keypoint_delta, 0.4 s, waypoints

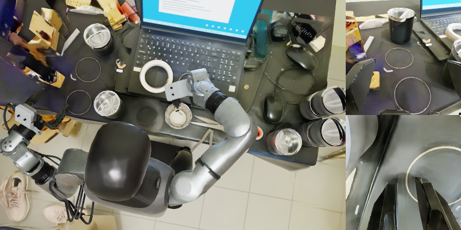R 65 964 178, -5 100 -4, -18 3 98, 17. L -343 872 142, 52 28 81, 85 -4 -53, 82. Camera 1007, 0 99 11, 100 0 0

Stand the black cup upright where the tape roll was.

R499442501502500498500500507 L500500500
